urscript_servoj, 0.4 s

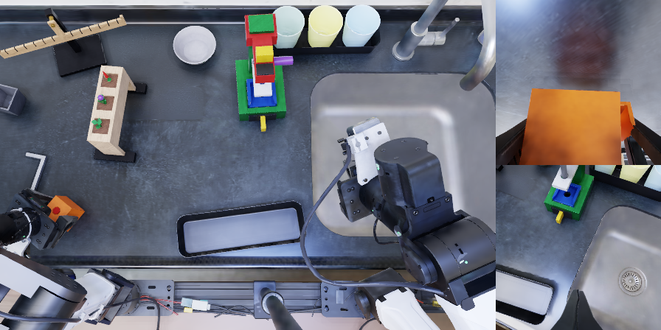R joints 23 51 67 -68 1 0, 216 -160 255, 56 23 -80, 38 -92 0, 0. L joints 60 84 44 -53 27 -82, 170 387 41, 35 -27 -90, 60 80 -1, 63. Camera 60 0 885, 24 0 -97, 1 -100 0
servoj([0.4061, 0.8874, 1.1699, -1.1794, 0.0100, 0.0010]) # right
rq_move(255) # right
servoj([1.0416, 1.4617, 0.7626, -0.9274, 0.4739, -1.4346]) # left
rq_move(84) # left

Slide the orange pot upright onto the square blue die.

servoj([1.0452, 1.4363, 0.7933, -0.9782, 0.4687, -1.4319]) # left
rq_move(195) # left
